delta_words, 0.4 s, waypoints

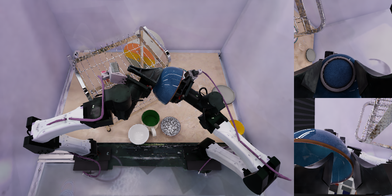R 67 535 350, -83 -31 47, -24 95 19, 36. L 29 472 360, 41 3 91, 27 -96 -9, 71. Camera 955, 0 87 49, 100 0 0

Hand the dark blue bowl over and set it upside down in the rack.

R right 8 down 6 near 9 tipnear 1 ccw 2 close 1 L left 5 up 10 away 2 ccw 1 tipright 3 close 40
